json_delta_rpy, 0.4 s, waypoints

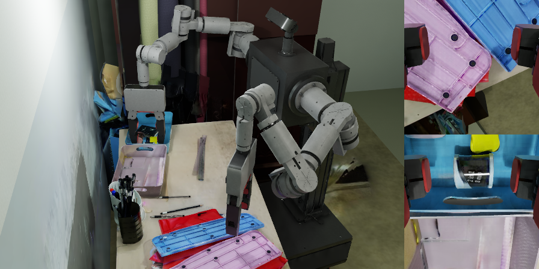R 523 -284 58, 0 0 -100, -92 38 0, 106. L 383 431 172, 0 -1 -100, -69 -72 1, 106. Camera 874 1408 1261, -29 -77 -56, -94 35 0

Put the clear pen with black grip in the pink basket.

{"right": {"position": {"x": 0.3, "y": -0.4, "z": 23.8}, "rotation": {"roll": 0.0, "pitch": 0.0, "yaw": 0.4}}, "left": {"position": {"x": 0.0, "y": -0.3, "z": 0.0}, "rotation": {"roll": 0.0, "pitch": 0.0, "yaw": -0.1}}}
